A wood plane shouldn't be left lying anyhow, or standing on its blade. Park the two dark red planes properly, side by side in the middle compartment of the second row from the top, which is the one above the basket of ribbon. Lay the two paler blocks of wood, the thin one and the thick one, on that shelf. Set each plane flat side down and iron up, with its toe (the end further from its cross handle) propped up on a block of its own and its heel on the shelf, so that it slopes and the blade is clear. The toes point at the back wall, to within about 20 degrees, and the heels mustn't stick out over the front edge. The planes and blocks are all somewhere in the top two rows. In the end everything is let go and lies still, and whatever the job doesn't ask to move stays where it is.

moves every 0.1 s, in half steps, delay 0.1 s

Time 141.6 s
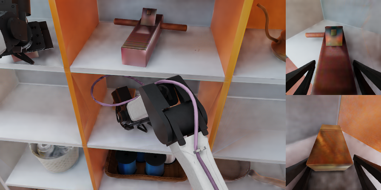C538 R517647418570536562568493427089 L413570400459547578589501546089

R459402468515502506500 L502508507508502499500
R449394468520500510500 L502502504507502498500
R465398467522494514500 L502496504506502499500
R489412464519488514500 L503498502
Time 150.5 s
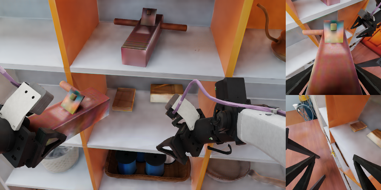C538 R510613357429559538547500588088 L452587336551557565576506435062

R483446381482452514500 L578544485490568483490
R483446378481454516500 L577538487493568482490
R484448384481456516500 L578536485494568481490
R483450388481460516500 L575536483493566480490
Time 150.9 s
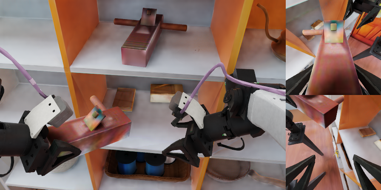C538 R510604346422559523529501596088 L460596336565561546556504417062

R486456408485466514500 L573536479491566478490
R489462424489474512500 L572536476489564477490
R489472440487482511500 L572532476489564477490
R488480452486488512500 L572528473488560476490
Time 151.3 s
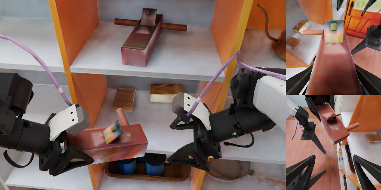C538 R510599339420558512514500599088 L467606338573563525531502405062

R488484459484494511500 L559510471489548474490
R487486463483496513500 L553502469487540473490
R488484466484498511500 L547494467486534475490
R488484469484498511500 L548494466482532474490
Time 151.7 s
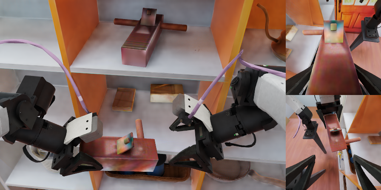C538 R510599337419558509510500599088 L472612339575565511511504401062

R489486472486500509500 L543492465479528475490
R492488477487500508500 L537482467477520473490
R493492482491500506500 L533480465476518475490
R497496488493500502500 L533480465476518475490
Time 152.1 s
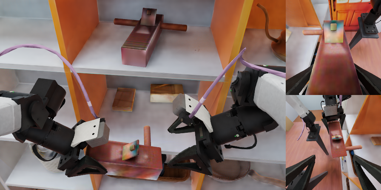C538 R509597335417555506510504599088 L475616339575565505503505400062

R499498494 L534482463475520477490
L534486460474518478490
L531482461474516478490
L527478460472512477490
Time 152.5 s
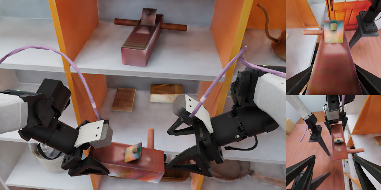C538 R508597333416554504510508599088 L477617340575566501497506400062

L524476461472510477490
L522474459472508477490
L522474459471508479490
L522474459471508479490
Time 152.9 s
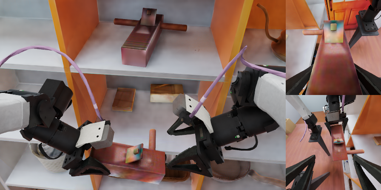C538 R508597333416554504510508599088 L477618340575566501495506400062

L521474458471508479490
L518476459473506480490
L516480462477506481490
L514482468482504484490
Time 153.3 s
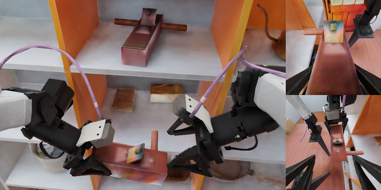C538 R508597333416554504510508599088 L478617338577563496494501400062

L511484478485502487490
L509488484490502490490
L506492492495500494490
L502496497
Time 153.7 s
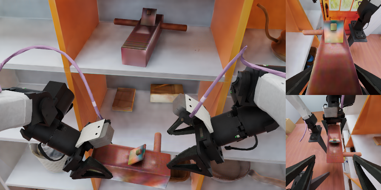C538 R508597333416554504510507599088 L480615335581559491492495400062

hold
hold
hold
hold
R489510502501502498500
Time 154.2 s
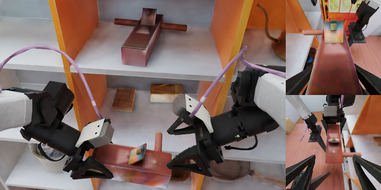C538 R508597334416554505510507599088 L480614335581557490492495400062

R476520505504504498500
R469528505
R465534504
R466534510494504498500
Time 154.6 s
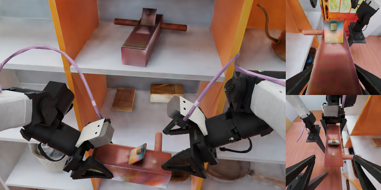C538 R505598334417555507510503599088 L480614335581557490492494400062

R466534512494504498500
R466534510495504496500
R467534508497506498500
R467532508496506499500
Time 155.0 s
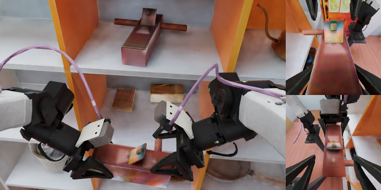C538 R500601334417555506510504599088 L480614335581557490492494400062

R467532508496506499500
R470532510496504499500
R472530507
R474530508 L498504499
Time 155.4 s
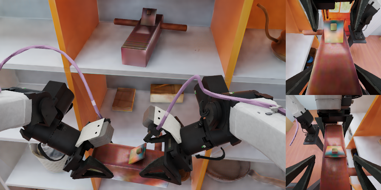C538 R494605334417556505510505599088 L480614335581557491492495400062

R475532507
R474532508497504498500
R472532507
R474532505
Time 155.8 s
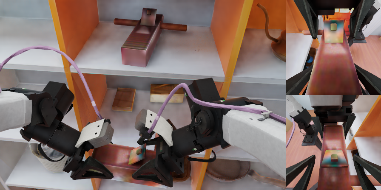C538 R491607335417556505510506599088 L480614335581557491492495400062

R476532505494504498500
R481530506494504498500
R485528504494502498500
R487528498
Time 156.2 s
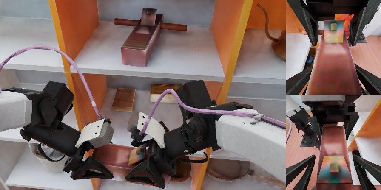C538 R487610335418557505510506599088 L480614335581557491492495400062

R490520500497500500500
R493512502
R495510504500500500460
R496510502499500502460
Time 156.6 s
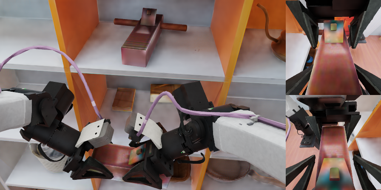C538 R486610335418557505510506599079 L480614335581557491492495400062

R496510502499500502460
R496510502499500502460
R496510502497500500460
R496510502499500502460
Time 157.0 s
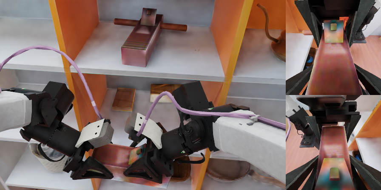C538 R486610335418557505510506599062 L480614335581557491492495400062

R496510502
R496510502
R499506502
R499504502 L503496500
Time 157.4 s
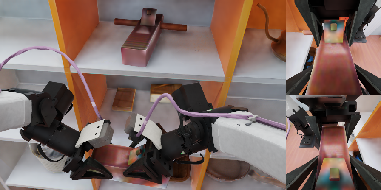C538 R486611335417556505510506599062 L480615335581558491493495400062

R500504500 L503496500
R500504500 L503496500
R500504500 L503496500
L503496500
L503496500500502497528
L504496498500502497528
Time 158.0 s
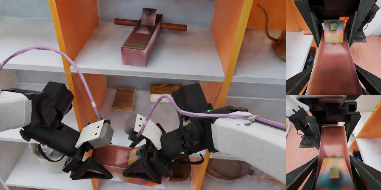C538 R486611335417555505510506599062 L479615335581559491493495400063

L504496498500502497525
R497486500 L497506500
R493474502508494506490 L493512502500500507500
R494474501507494508490 L493512502498500509500
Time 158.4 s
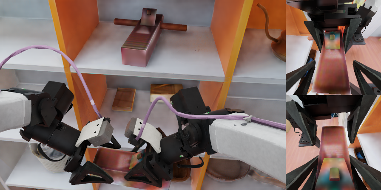C538 R487615335420559505513510599062 L481613335583555490492495400089

R494474501507494508490 L493512502498498509500
R493474502507494508490 L464522498496500519500
R493474502507494508490 L433530493492500531500
R494480501505496506490 L437526491491500528500
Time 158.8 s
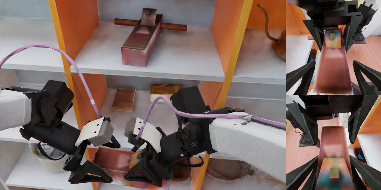C538 R486614335419559504512509599062 L479613335582557491491496400089

R497488500505498504490 L439510485491502523500
L448496476491506516500
L444484481490506510500
L444478481490506507500
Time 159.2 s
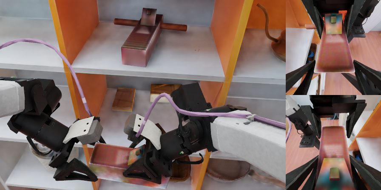C538 R486611335418557504510507599062 L471613336576564491492495400089

L451478476488506506500
L457480471486506505500
L455466480485494507500
L450450493486482509500
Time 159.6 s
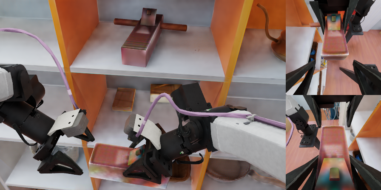C538 R486611335418557504510507599062 L464609337575565491492495400089

L459456495486482509500
L477458511488476509500
L492462524489470512500
L496464532492466511500
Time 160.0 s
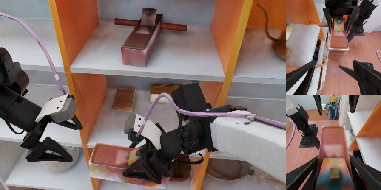C538 R486611335418557504510507599062 L459601341574568498501495400089

L501456543496458512500
L504456548496450512500
L508448556497442510500
L509444562497436510500
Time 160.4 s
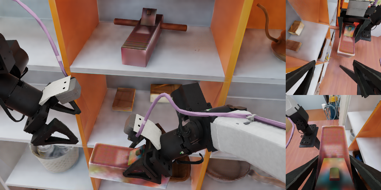C538 R486611335418557504510507599062 L460594348569571511519497402089

L509444566498432509500
L508444570497428508500
R498504526501516498490 L509448576498426506500
R495506554505530496490 L511450580498424506500
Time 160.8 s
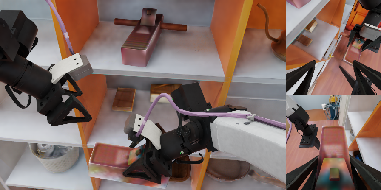C538 R485611336418556505510506599062 L464585355561574528543498410089

R493508577505546496490 L512450578502424504500
R490510592508556496490 L513450577504422505500
R489508596507562498490 L513454574505422504500
R490506602508566499490 L511454573508422503500
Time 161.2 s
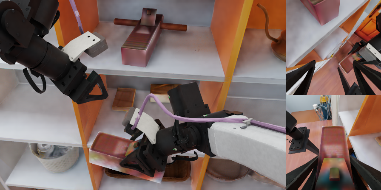C538 R484613344421557520527504596062 L469577363549576543566500425089

R491502603510566500490 L511458570509424504500
R492500606513568502490 L509460566512424504500
R493492607514568505490 L514462562513428502500
R493488607515570506490 L513462559513428502500
